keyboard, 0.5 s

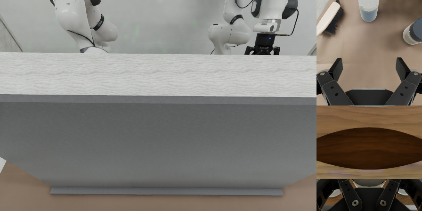R -210 606 281, -1 52 -86, -100 0 0, 77. L 483 606 680, 0 88 -47, -100 0 1, 88. Camera 879, 1 80 60, 100 -1 0

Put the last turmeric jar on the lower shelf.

R> s1 z11
